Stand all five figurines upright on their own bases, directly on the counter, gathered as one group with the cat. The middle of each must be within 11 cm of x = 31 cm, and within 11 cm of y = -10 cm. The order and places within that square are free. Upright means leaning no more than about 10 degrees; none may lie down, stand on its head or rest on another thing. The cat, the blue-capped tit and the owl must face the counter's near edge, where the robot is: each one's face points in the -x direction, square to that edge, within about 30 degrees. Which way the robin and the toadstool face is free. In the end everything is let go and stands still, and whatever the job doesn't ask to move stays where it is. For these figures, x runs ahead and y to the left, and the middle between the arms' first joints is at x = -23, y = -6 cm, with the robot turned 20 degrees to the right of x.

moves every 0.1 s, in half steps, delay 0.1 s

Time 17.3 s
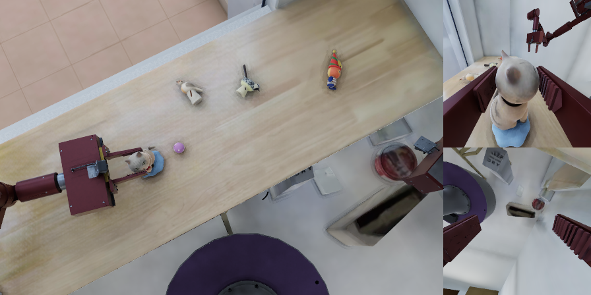C580 R617744287499600499568501573092e682718249 L463738287597500526526497403045e379739177

hold
L500500500500500500524
L500500500500500500524
L500502500500500500508
hold
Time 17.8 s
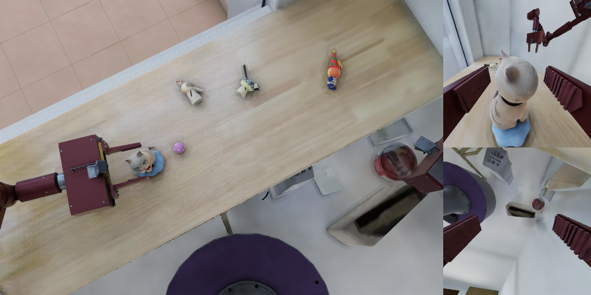C580 R617744287499600499568501573092e682718249 L463738287597500526526497403068e379739177

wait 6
L475498492
L447498486
L452478495495498507500
L463456507488496516500
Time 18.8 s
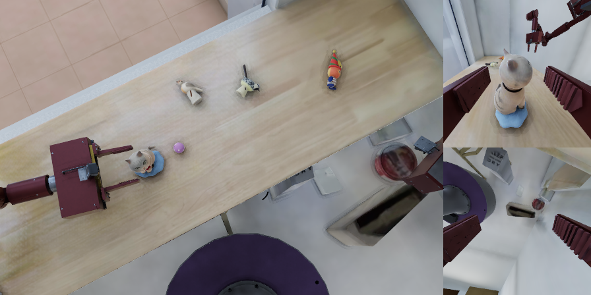C580 R617744287499600499568501573092e682718249 L457738285597502525526496403068e376737177

L506440525484496524524
L549434541482494530524
L562446547483494532505e465458590
L564460548483494532500e481462606
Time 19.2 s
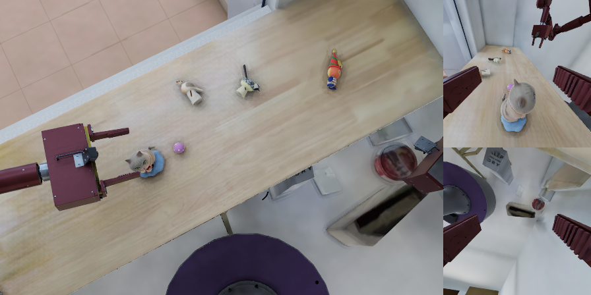C580 R617744287499600499568501573092e682718249 L459727290594519527530487405092e366728183

L568472550483492532500
L569480552483490532500
L573484555481488536500
L577488558480488538500
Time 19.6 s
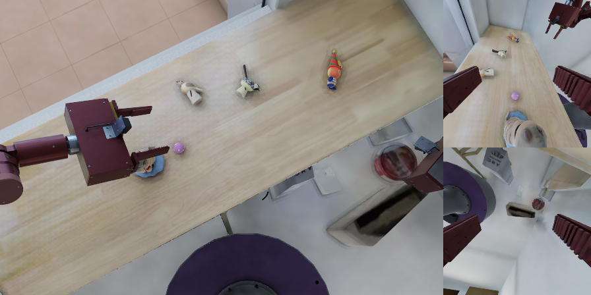C580 R617744287499600499568501573092e682718249 L475722303582549529543480412092e365718211

L578490560482488538500
L580494560483486536500e593444651
L579500558483484536500e608440637
L581506554483486536500
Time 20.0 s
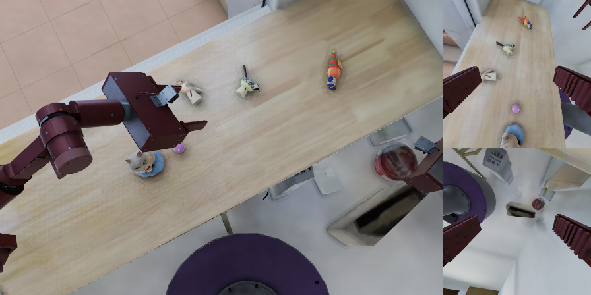C580 R617744287499600499568501573092e682718249 L492722315562574526558480421092e381706244

L579512554485484536500
L577520554485482536500
L575540551487484534500
L574556549487484534500
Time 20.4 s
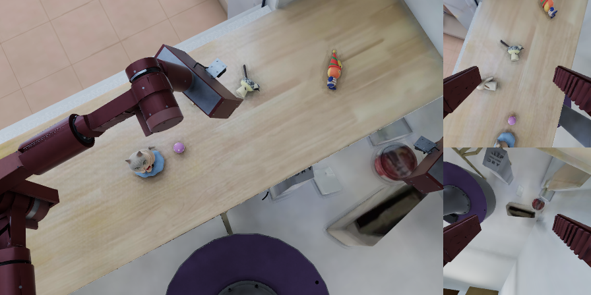C580 R617744287499600499568501573092e682718249 L506726325539589522571486430092e404692264

L565564542488486529500
L556560532493488523500
L536548519496492514500
L517536510499498506500
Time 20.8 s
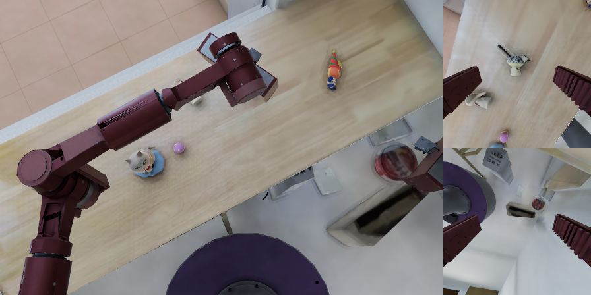C580 R617744287499600499568501573092e682718249 L520741335514598517580499440092e434683271

L510518501
L502504500
hold
hold
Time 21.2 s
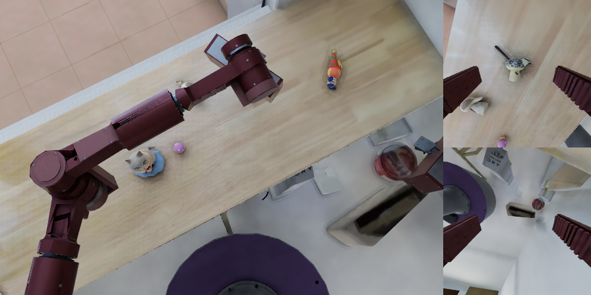C580 R617744287499600499568501573092e682718249 L521745336512598517581500441092e439683271

L502512502500500500486
L504524503500500500486
L506540501
L510552503500502500500
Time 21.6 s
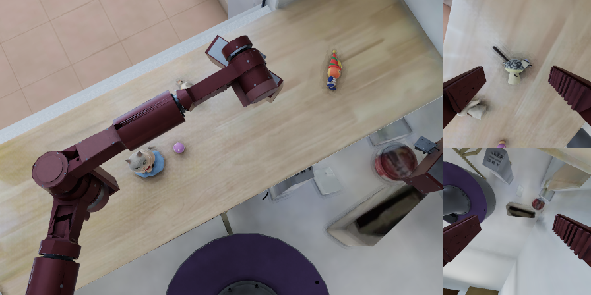C580 R617744287499600499568501573092e682718249 L521748336513598517581500441080e439685270

L507550505
L505544505e508504497
L505532505e506498501
L503522505
